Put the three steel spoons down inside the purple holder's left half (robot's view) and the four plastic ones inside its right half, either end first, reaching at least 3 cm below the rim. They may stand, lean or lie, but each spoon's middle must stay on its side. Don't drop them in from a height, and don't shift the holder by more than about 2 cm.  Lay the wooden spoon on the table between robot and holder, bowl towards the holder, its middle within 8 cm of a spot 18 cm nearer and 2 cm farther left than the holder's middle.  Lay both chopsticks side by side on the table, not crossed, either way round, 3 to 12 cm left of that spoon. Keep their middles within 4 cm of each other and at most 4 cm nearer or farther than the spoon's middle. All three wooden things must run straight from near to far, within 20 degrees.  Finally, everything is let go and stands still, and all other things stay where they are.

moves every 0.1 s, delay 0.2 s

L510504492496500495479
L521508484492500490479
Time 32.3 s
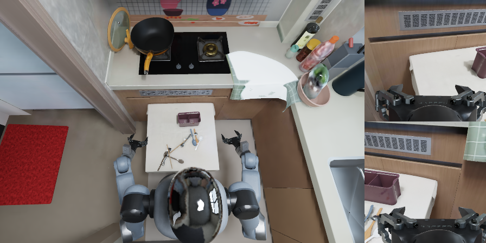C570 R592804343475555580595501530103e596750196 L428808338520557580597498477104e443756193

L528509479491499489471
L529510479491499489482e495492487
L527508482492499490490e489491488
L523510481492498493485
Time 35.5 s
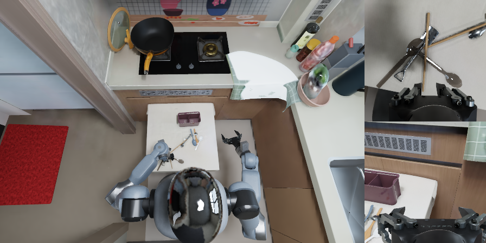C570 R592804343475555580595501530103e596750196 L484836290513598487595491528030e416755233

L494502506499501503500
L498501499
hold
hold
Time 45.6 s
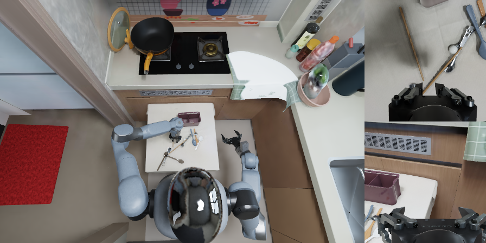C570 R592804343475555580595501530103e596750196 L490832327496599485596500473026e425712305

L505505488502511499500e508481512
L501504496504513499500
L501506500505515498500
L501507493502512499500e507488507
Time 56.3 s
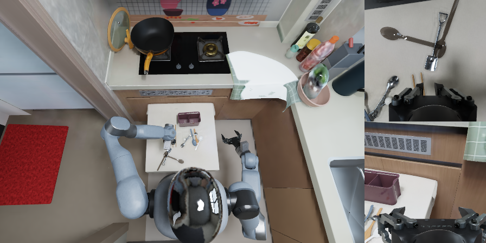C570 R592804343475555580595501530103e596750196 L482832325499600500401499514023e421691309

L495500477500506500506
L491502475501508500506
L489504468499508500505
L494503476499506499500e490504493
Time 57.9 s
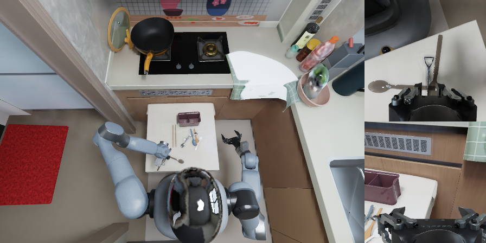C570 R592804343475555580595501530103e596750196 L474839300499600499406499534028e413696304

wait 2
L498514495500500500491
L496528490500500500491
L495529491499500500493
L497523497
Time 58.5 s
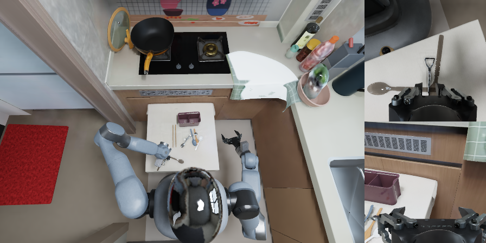C570 R592804343475555580595501530103e596750196 L474842298499600500406500534024e413698304

L499515503
L499510501
L500505501
L500503500
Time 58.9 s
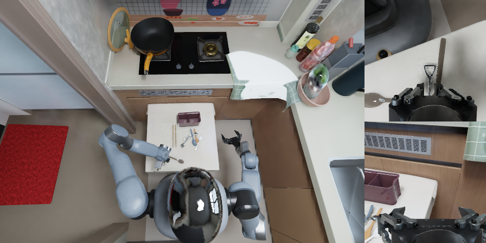C570 R592804343475555580595501530103e596750196 L473851296499600499406500534020e416704303

L500502500500500500480
L500501501500500500480
L501501500500500500488
L501500500
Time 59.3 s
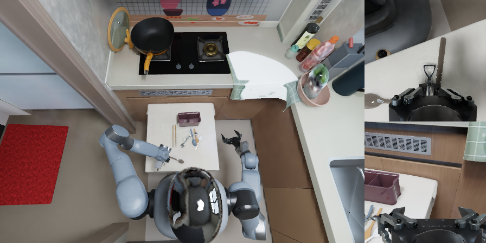C570 R592804343475555580595501530103e596750196 L472852297499600499406500534009e416705303

L500496500
L500491500
L500474501
L500460501e481477494
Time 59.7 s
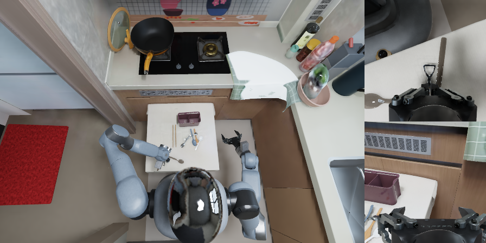C570 R592804343475555580595501530103e596750196 L473851296499600499406500534005e415704303

L502471500e485485494
L503489498
L501498498
hold
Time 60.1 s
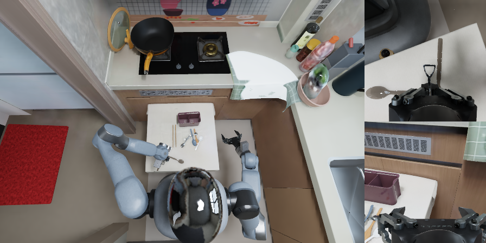C570 R592804343475555580595501530103e596750196 L473841297499600499406500535005e411698302

hold
hold
L500491501497491501496
L501482502494484502496
L504478508494482501496
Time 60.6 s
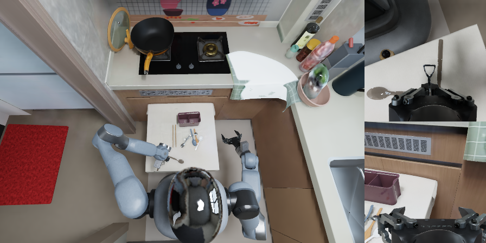C570 R592804343475555580595501530103e596750196 L472840296499600498405500532005e410698302

L505479509494482501496
L504480512494482501496
L505480515494482500496
L505481518493482500496
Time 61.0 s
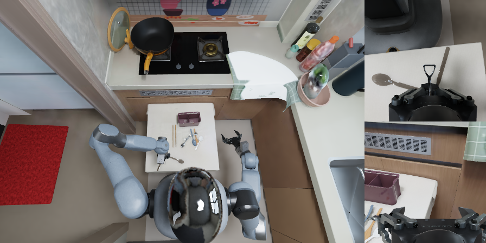C570 R592804343475555580595501530103e596750196 L473832298499599487400500507005e408695301

L506482519493482499496
L508482523494482499496e493500494
L507483523494481499496e493502494
L510484523494481497496
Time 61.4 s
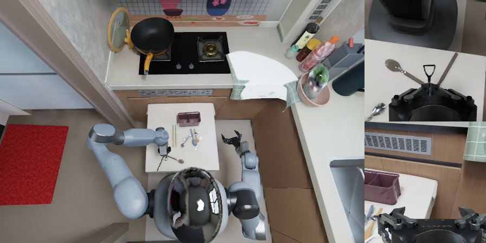C570 R592804343475555580595501530103e596750196 L476824304504597477402500481005e406692300

L508485523494481498496
L509485526494481497496
L510485529494481497496
L510486530494481497496
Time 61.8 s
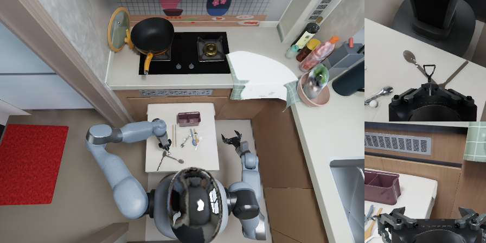C570 R592804343475555580595501530103e596750196 L479818310513595470409500458005e404692298

L511486530495482496496
L511487530495482495496e498509496
L511489530495481495496e497511495
L512490530495480495496
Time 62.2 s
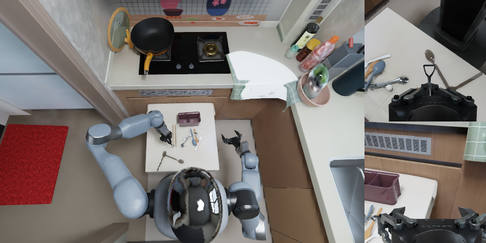C570 R592804343475555580595501530103e596750196 L485811323529590467425500434005e404693298

L512490530495481495496
L512490530496481494496
L512491530497481494496
L512492530497481494496
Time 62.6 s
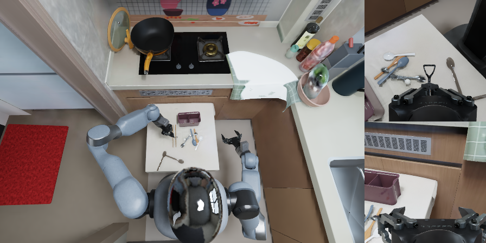C570 R592804343475555580595501530103e596750196 L490806335544585471445500416005e404696297

L513492531497481493496
L513493531497481493496e498516493
L511494530498481493496e497517492
L512495529498481492496
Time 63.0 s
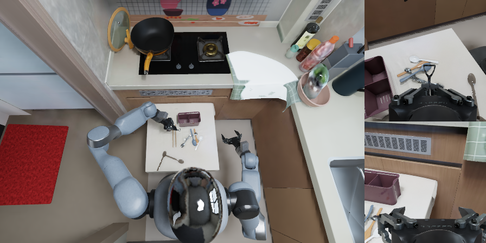C570 R592804343475555580595501530103e596750196 L496802347559579482470500405005e403699296

L511496528499482493496
L512496527499481493496
L512496526499481493496
L512498523500482493496
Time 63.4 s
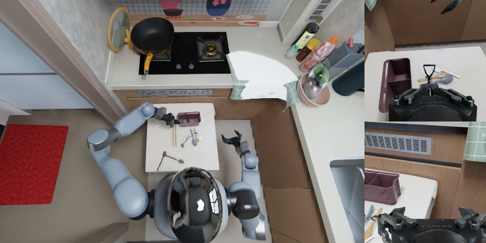C570 R592804343475555580595501530103e596750196 L501799359570572498496501400005e402705293

L512498523501482492496e497520487
L511499520501482492496e497522486
L510500519501482492496
L510500517502482493496
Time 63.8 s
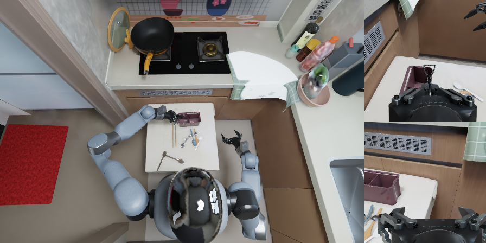C570 R592804343475555580595501530103e596750196 L506797370575564519523501403005e401711289

L509501517502482493496
L510503513502483493496
L509503513503483493496
L510504509504483493496
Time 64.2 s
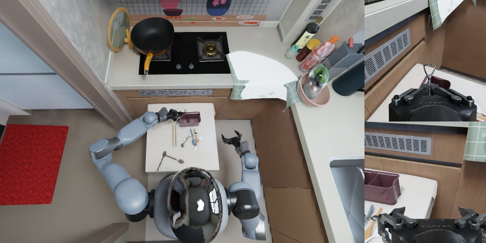C570 R592804343475555580595501530103e596750196 L509797379573555541549501413005e401718284

L508505508504482494496e509529484
L507506505504482494496e511530483
L506506503505483494496
L503520500503489497496
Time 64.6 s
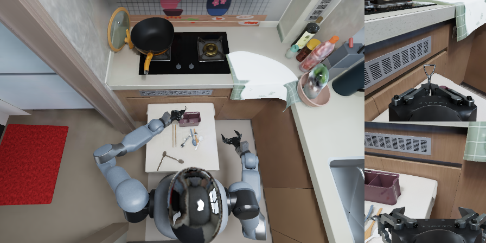C570 R592804343475555580595501530103e596750196 L511798385563545563570501429005e404728279

L502533497501495499496
L497531500
L495534498
L497532498e513515493
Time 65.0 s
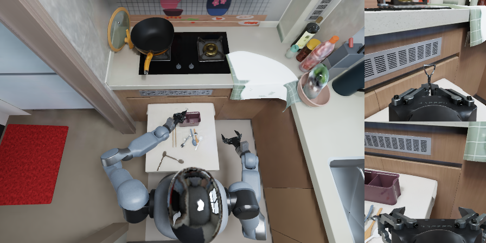C570 R592804343475555580595501530103e596750196 L513805385556540573579499439005e409736275

L496535495e513516492
L496523497
L497517500
L499515500
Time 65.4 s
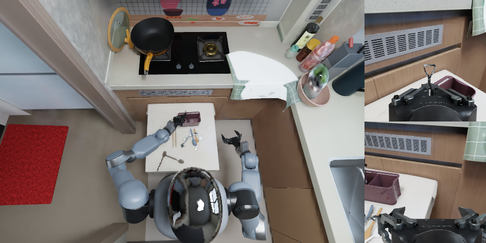C570 R592804343475555580595501530103e596750196 L512816384556540573580500439005e414741274

L499518497
L498517497
L499513497
L499511498
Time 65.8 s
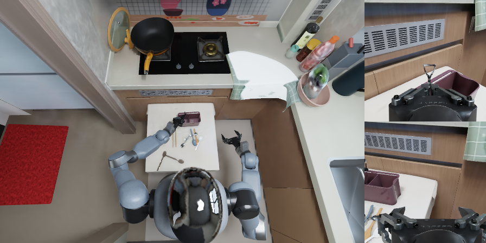C570 R592804343475555580595501530103e596750196 L512821385555540573580500440005e416743274

L499510498
L500511497
L500511497
L500509497
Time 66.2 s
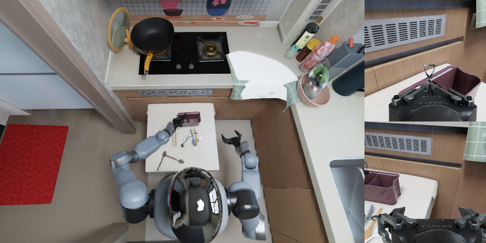C570 R592804343475555580595501530103e596750196 L511825385555540573580500440005e418744274

L500505497
L501503498
L501502498
L501502498
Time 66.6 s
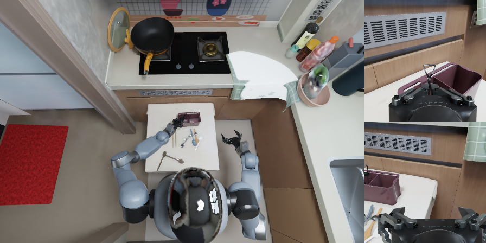C570 R592804343475555580595501530103e596750196 L511827384555540573580500440005e419745274

L501502498
L500502498
hold
hold
hold
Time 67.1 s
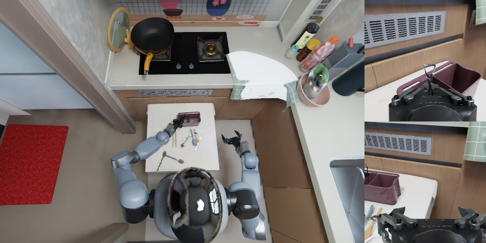C570 R592804343475555580595501530103e596750196 L511827384555540573580500440005e419745273

hold
L500500499500500500514
L500500499500500500513
L492494488499499501511
L484488477497499503500
L483486470496500503500
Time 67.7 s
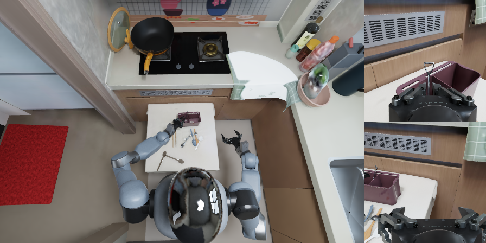C570 R592804343475555580595501530103e596750196 L511827383555540573580500440015e417744273

L489486469494499503500
L488491467492498504500
L488492466492498504500
L487495466491498504500e481492480
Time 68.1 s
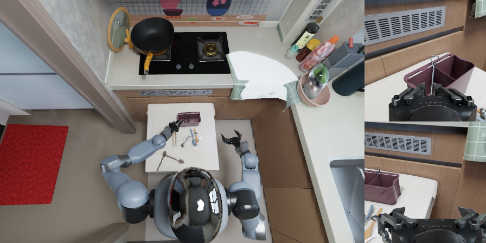C570 R592804343475555580595501530103e596750196 L502824372550549571581502441017e406739267

L487497465491498504500e484493480
L486497467491497504500
L486499467491497504506
L487499467491497504506
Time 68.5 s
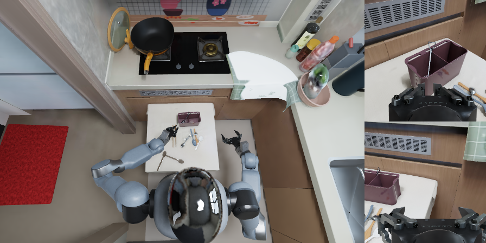C570 R592804343475555580595501530103e596750196 L495823358544561566583502444017e398735260

L486501466491498505500
L486502467491498504500
L486503467490497504500
L486504466490497505500
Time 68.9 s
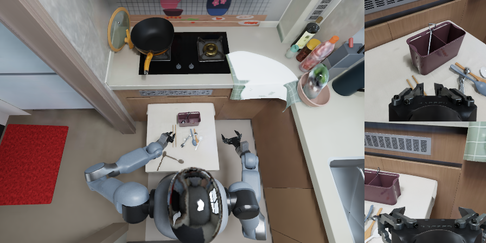C570 R592804343475555580595501530103e596750196 L488824345536572559584502446022e393731255

L487503467491498504505
L486505466491498504505
L484507466490497505500
L487507466489497505500
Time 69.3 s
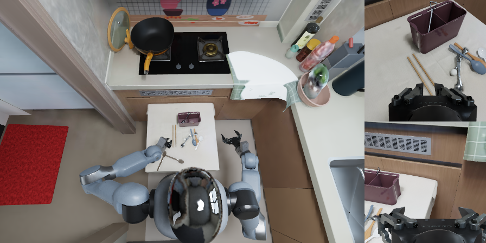C570 R592804343475555580595501530103e596750196 L481826331529581550586501449024e390728252

L486508467489497505500
L487507470490497504500
L486509470487497506500e498494509
L486510469485496507500e501495516
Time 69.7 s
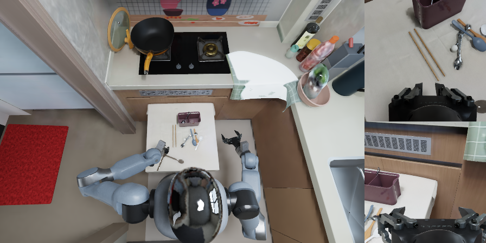C570 R592804343475555580595501530103e596750196 L475829318520590539588501453026e388726250

L493504485492498504500
L495504487490498504500
L493507483486496506500
L496503493491497504500e505496522
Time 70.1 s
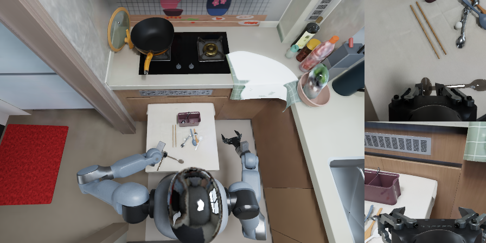C570 R592804343475555580595501530103e596750196 L470833307511597524590500456026e388725253

L495504493490498504500e505490531
L493505491487497506500
L495503498492498505500
L495503497491498504500
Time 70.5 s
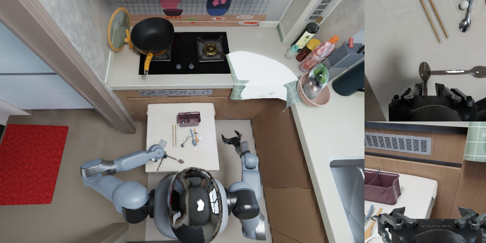C570 R592804343475555580595501530103e596750196 L468835301504600507592499460026e391724262

L496504492487497505500e513484540
L496502501491497505500e514485536
L495503503493498504500
L495505497492498503500
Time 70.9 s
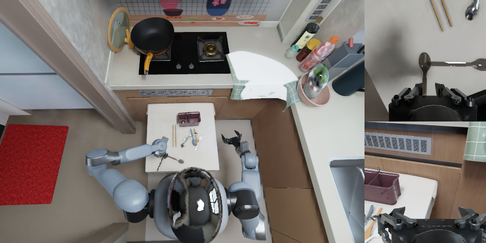C570 R592804343475555580595501530103e596750196 L467836298498600492593499464026e395721275

L497505497492498503500
L497504498492498503500e515485527
L498502500496499502500
L497500504
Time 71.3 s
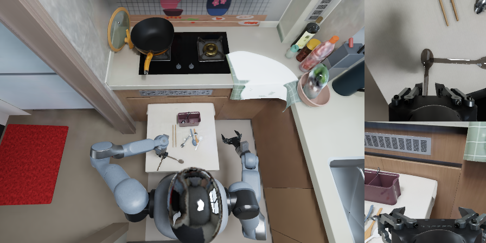C570 R592804343475555580595501530103e596750196 L465838296494598480594499466026e400717283

hold
hold
hold
hold
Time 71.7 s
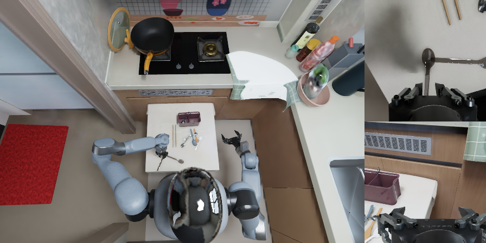C570 R592804343475555580595501530103e596750196 L465838297492597479594500466026e402716287

L500514501499499500500
L500529502499498499500
L498526501
L495519498e511497513
L498517498e513493517
L496513500
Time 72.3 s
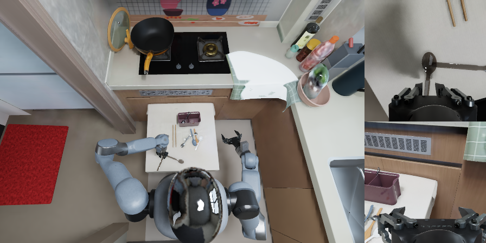C570 R592804343475555580595501530103e596750196 L465847297494597477595499469026e405719288

L497510500
L499506500e509493511
L499504498e510490515
L499500502500500501474
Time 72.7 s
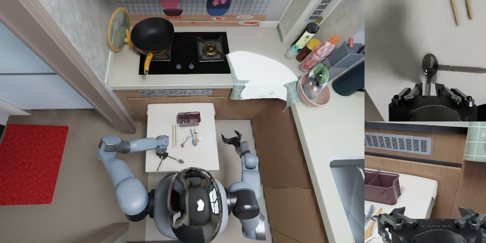C570 R592804343475555580595501530103e596750196 L465851296494597478595499468026e408717292

L500500501500500500474
L501501499500500500483
L500500500500500500489e510488513
L500496500500500500489e510483516
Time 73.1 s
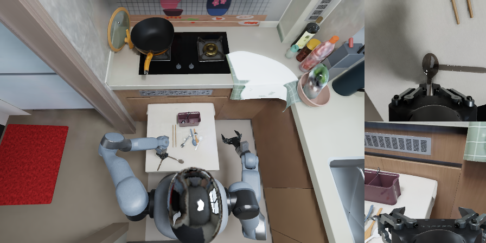C570 R592804343475555580595501530103e596750196 L464852296493597478595499468012e410714295

L500491500500500500489
L501475500
L501461499
L502472500e495477505
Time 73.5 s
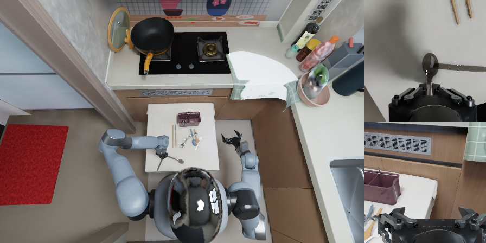C570 R592804343475555580595501530103e596750196 L464849296493597478595500468012e412709299

L504490499e502489506
L501500497
hold
hold
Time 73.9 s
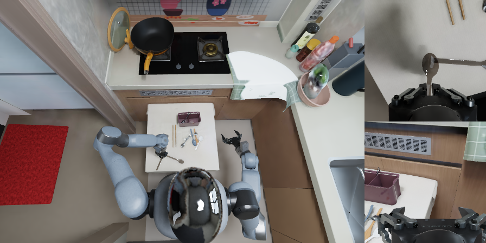C570 R592804343475555580595501530103e596750196 L464841297493597478595500468012e410702300

hold
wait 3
L506478508508499498490
L511457515515498495490
L521451525517500494490
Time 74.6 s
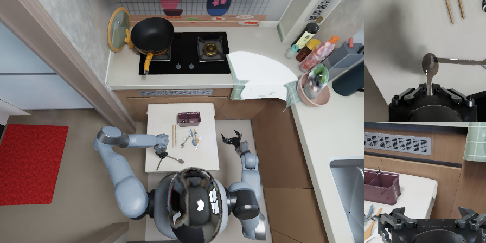C570 R592804343475555580595501530103e596750196 L464841296493597478595499468012e410702300

L528457530516500495490
L527468532513500496490
L522477529510500497490
L519481528509500498490
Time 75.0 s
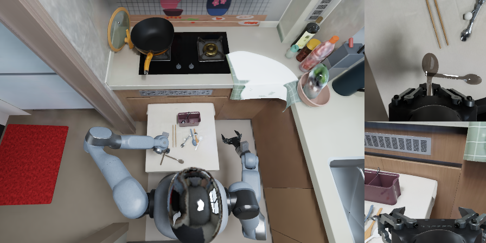C570 R592804343475555580595501530103e596750196 L473823307501600501596500472012e402693296

L513487520506500499490
L513488521506500499490
L517487526507500498490e504504503
L521483531509500498490e505504504
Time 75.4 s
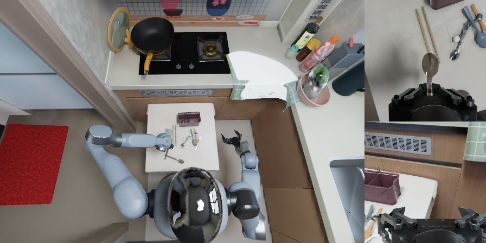C570 R592804343475555580595501530103e596750196 L480817315503599510596499473012e404691298

L513490521506500499490
L514492520505500499490
L516490526507499499490
L521487532508499498490
